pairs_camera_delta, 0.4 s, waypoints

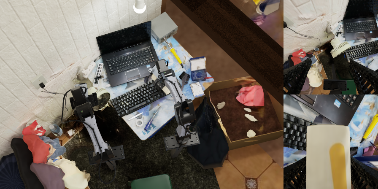R 125 -82 2142, -4 8 100, 69 -72 8, 81. L -306 21 1897, -12 -22 97, 98 -19 8, 93. Camera 2518, 0 -31 -95

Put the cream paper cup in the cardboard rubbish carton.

R: position x=+154 y=+44 z=-6 rotation rx=-0.5 ry=+6.6 rz=+19.5 grip=-2 | L: position x=+0 y=+0 z=+0 rotation rx=+0.0 ry=+0.1 rz=+0.0 grip=+1
